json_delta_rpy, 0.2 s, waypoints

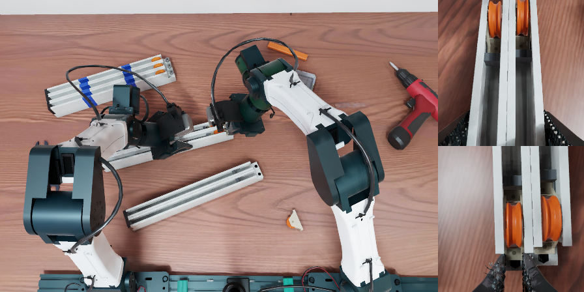R 377 13 40, -14 46 -88, 97 25 -3, 13. L 356 130 39, 19 -69 -70, -96 -26 0, 42. Camera 21 10 900, 34 4 -94, 1 -100 -4

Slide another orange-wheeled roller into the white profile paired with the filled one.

{"right": {"grip": 0.29}, "left": {"position": {"x": 0.0, "y": -0.1, "z": 0.0}, "grip": 0.00}}
